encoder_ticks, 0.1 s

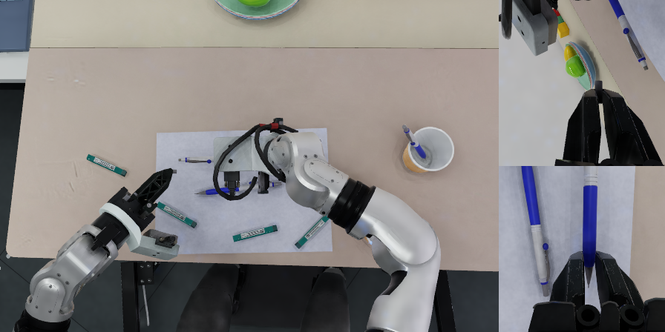R joints -79 -33 64 10 19 45 53, 322 13 49, 11 39 -91, 99 5 14, 9. L joints 2 58 15 -33 38 -26 -40, 277 136 138, 74 -52 -42, -16 48 -86, 5. Camera 164 -25 864, 18 5 -98, 3 -100 -5
1148,1677,2778,2163,2259,2560,2649,9,2067,2704,2220,1670,2479,1757,1597,5

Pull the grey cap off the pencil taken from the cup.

1103,1743,2849,2235,2217,2608,2663,0,2066,2704,2220,1670,2478,1757,1597,3
